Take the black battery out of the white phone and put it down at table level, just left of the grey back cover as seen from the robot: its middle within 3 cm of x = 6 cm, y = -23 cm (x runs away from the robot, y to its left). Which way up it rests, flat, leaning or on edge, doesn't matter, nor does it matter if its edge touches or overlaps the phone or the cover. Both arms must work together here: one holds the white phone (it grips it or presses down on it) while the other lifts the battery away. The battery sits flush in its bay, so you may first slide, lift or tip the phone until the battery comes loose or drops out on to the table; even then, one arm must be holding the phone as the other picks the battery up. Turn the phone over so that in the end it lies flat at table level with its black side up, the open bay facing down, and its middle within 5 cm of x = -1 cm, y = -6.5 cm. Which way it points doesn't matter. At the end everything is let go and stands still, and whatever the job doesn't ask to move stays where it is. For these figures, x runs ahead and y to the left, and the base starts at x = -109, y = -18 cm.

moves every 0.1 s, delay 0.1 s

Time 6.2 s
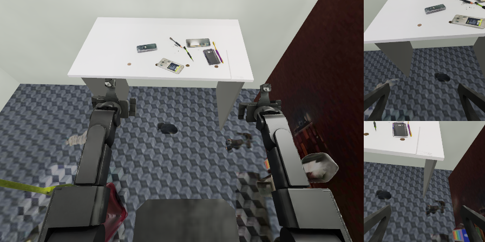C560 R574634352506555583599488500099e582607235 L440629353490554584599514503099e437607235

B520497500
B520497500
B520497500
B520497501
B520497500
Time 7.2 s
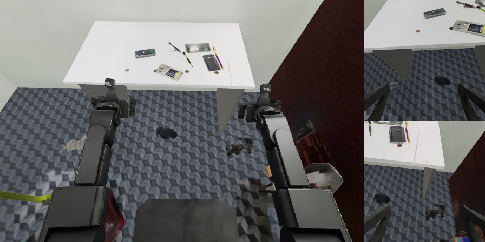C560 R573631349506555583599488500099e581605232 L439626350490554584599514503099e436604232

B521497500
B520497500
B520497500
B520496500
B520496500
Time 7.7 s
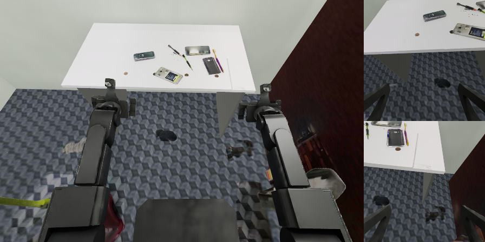C560 R569636346507555583599488500099e576610229 L435632347490554584599514503099e431610230

B520496500
B520497501
B520497501
B520497500
B520497500
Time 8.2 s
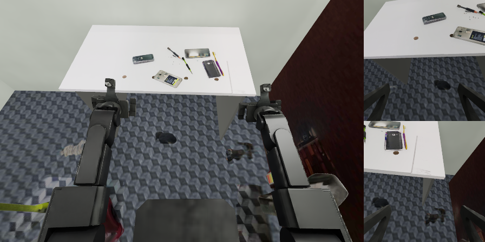C559 R570633354506555583599488501099e578607237 L436629354489554584599514504099e433607236

B520497500
B520497500
B520497500
B520497500
B520497500
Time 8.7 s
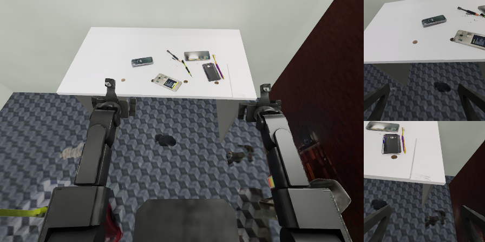C560 R572635351507555583599488500099e579609234 L438630353490554584599514503099e434608235

B520497500
B520497501
B521497500
B521497500
B521497500
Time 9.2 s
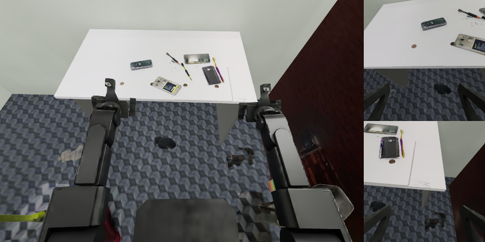C560 R572632351506555583599488500099e580605234 L438627352490554584599514503099e435605234

B520497500
B520497500
B520497501
B520497501
B520496500
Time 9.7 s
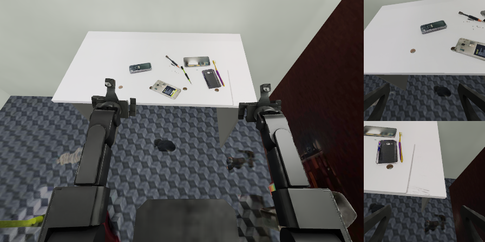C562 R572635347507555583599488499099e578609229 L437631349491554584599514502099e433609231

B520496500
B520496500
B520497501
B520497501
B520497500
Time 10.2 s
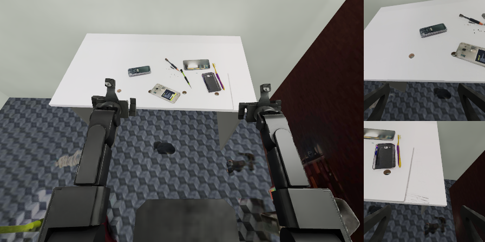C559 R572633350507555583599488500099e578607233 L437628352490554584599514503099e433606234

B520497500
B520497500
B520497501
B520497500
B520497500
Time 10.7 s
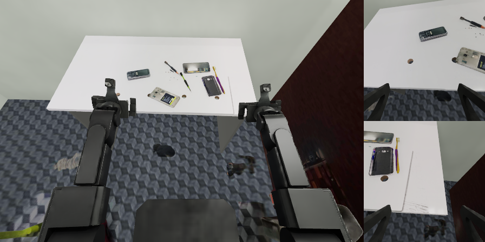C560 R577634349507555583599488500099e584608232 L443630351490554584599514503099e439608233

B520497501
B521497500
B521497500
B521497501
B520497501
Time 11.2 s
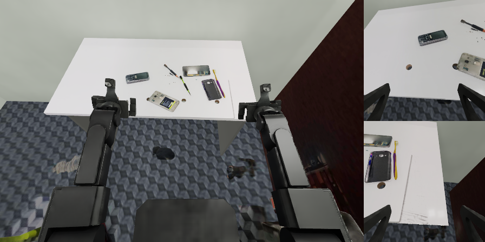C560 R572633348508555583599488499099e578607230 L438629350491554584599514502099e433607233

B520497500
B520497500
B520497500
B520497500
B520497500
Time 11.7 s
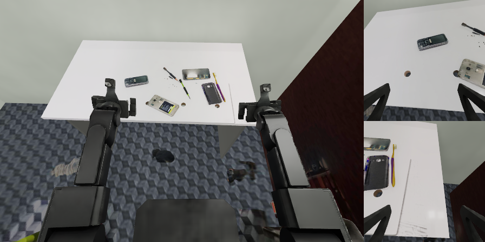C561 R572636346507555583599488500099e579610229 L438631348490554584599514503099e434609230

B520496501
B520496501
B520496500
B520497500
B520497500
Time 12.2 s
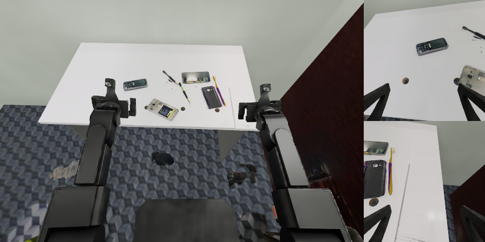C560 R571633350507555583599488499099e577606233 L437628353491554584599514502099e432606235

B520497501
B520497501
B520497500
B520497500
B520497500
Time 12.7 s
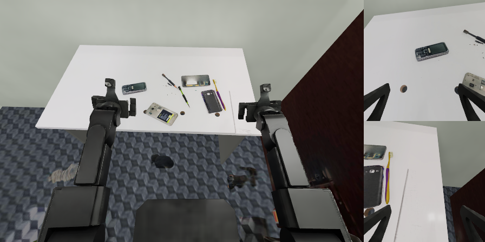C560 R571632350506555583599488500099e578605232 L437627350490554584599514503099e433605233

B521497500
B521497500
B516497501
B510498500
B505498500
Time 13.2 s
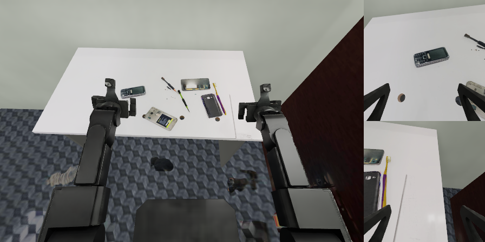C560 R575637349507555583599488500099e582611231 L441633351490554584599514503099e437611232

hold
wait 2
L503504500495495496500
L506507499490491492500
L512505502489490490500
L512504505489489490500
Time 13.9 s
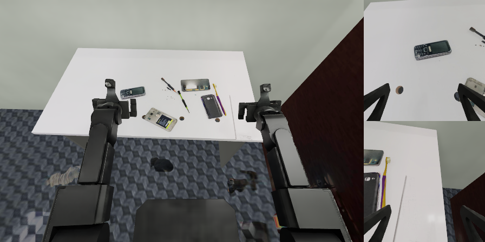C560 R575637348507555583599488500099e582611231 L442636348487565575599507511099e441611234

L508506504489488490500
L508508502489489490500
L509509502488489491500
L509509502488489491500
L510508503488489491500e511496523
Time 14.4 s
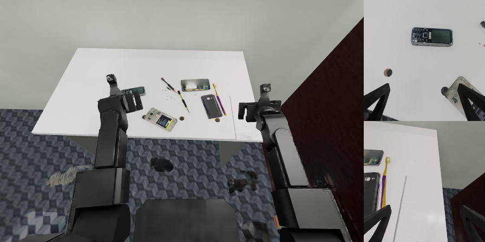C560 R575637348507555583599488500099e582611231 L445639348486581556595495531099e450611244

L510509502488489491500e507495523
L511508503488491491500
L514508502488491491500
L517508502488490490500
L515509501487489491500
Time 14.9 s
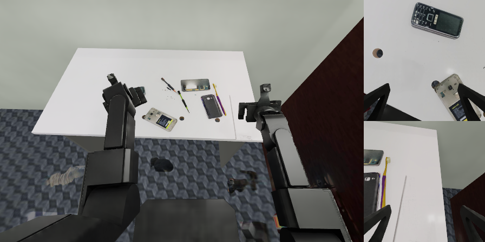C560 R575637348507555583599488500099e582611231 L450643347492593535585488551099e455608254

L513508501487489491500e503490526
L516507502487490490500e499489526
L516507501487492492500
L515506502487490493500
L519506501487490492500
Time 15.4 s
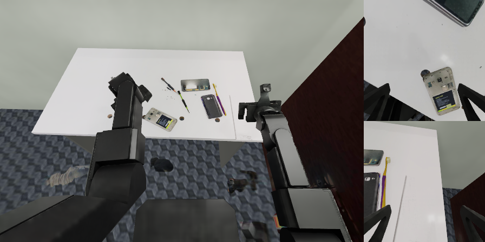C560 R575637348507555583599488500099e582611231 L456646347503599513571489570099e458603266

L525506500487490490500
L525506499486490490500e503484525
L523506499486490491500e499483526
L519506500487492493500
L515506500488492493500
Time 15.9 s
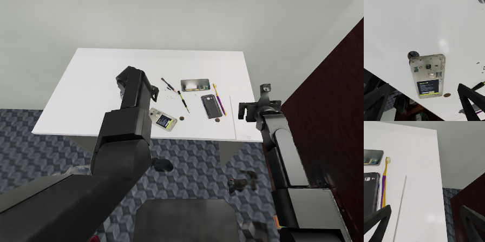C560 R575637348507555583599488500099e582611231 L467648347519598494554495584099e460597277

L512506498491494494500
L508508497494497497500
L507510497497499498500e496495506
L507509499e494495506
L498508500498501502500
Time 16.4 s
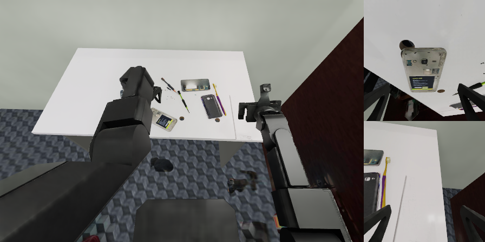C560 R575637348507555583599488500099e582611231 L473652347527595487549498587099e460592282

L495507501
L496506501
L498505500
L498503499
L498500501
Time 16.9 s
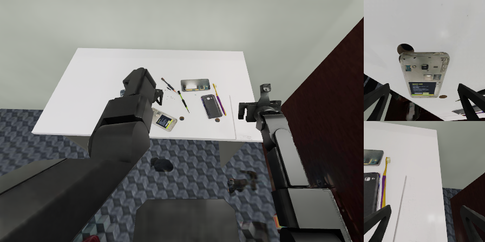C560 R575637348507555583599488500099e582611231 L472655346526595485549500587099e460591284

L498499502
L498499502
L498499501
L498499501
L497500500
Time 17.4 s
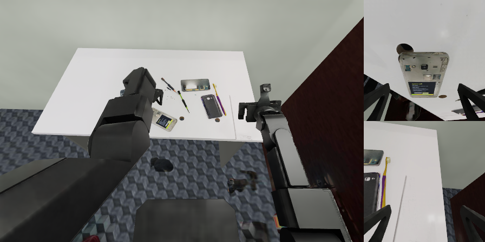C560 R575637348507555583599488500099e582611231 L472654347526595485549500587099e460591284

L498500500
L498500500
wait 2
L499506501500500500495
L499510502500500500495
L500510499498500499493
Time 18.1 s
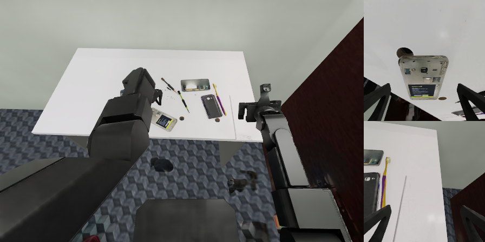C560 R575637348507555583599488500099e582611231 L471656348526596486548499587094e459590284

L501509498
L501509498
L501509498
L501506498
L501506498
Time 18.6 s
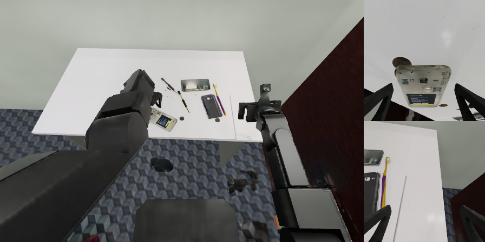C560 R575637348507555583599488500099e582611231 L471660347526595485549500587090e459588287

L501507499
L502505498
L501502499500500499495
L501501499500500500495e495500501
L501502498500500500490e495499501
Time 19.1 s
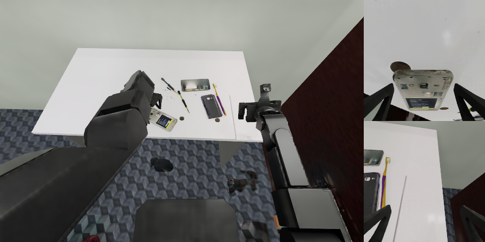C560 R575637348507555583599488500099e582611231 L472661348530594486547498588085e458588287

L496502499500502503490
L498501499500501501490
L502501499500500500490
L501501499500500500490
L501501500500500500490
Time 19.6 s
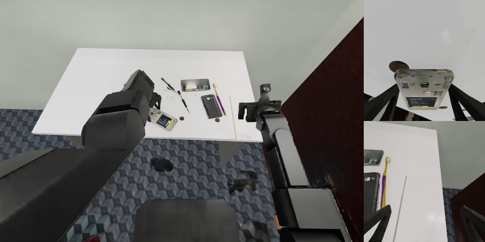C560 R575637348507555583599488500099e582611231 L471661348527595486549499587072e457587288

L501501499500500500495
L501500499500500500495
L500501499500500500495
L500501500500500500505
hold
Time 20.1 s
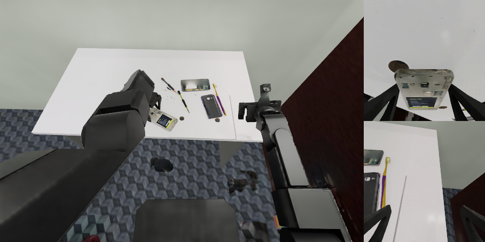C560 R575637348507555583599488500099e582611231 L472661348527595486548499587071e457588287

hold
L503483506503505506500
L505467512507510511500
L510464521513512514500
L520467523514513512500
L522474519513513511500
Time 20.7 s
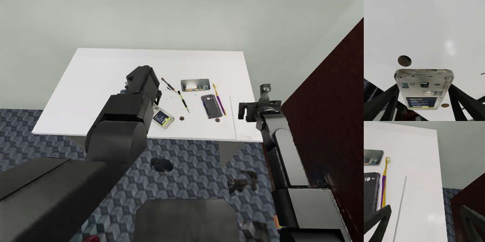C560 R575637348507555583599488500099e582611231 L471650352507599493560501580071e459590285

L518480516512513511500e505501499
L518483512512513511500e502502497
L514482513513513512500
L513482512514512511500
L515482510514512510500
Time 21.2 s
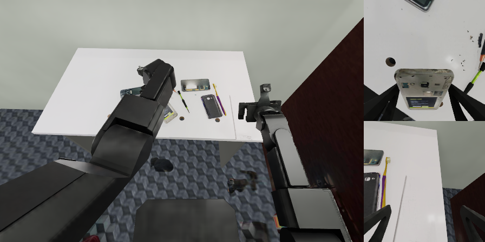C560 R575637348507555583599488500099e582611231 L476643358487598513575501566071e461591283

L518482509515513509500
L521483508515513508500e498506493
L521483506515513507500e496506493
L516482507515513508500
L506485505516511508500
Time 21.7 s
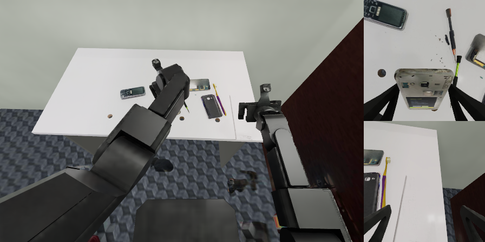C560 R575637348507555583599488500099e582611231 L485636362478589541588499548071e461595278

L508487503516511508500
L511487501516512506500
L511486501516512505500e487508487
L507487500517511505500e484508487
L507489500516512505500
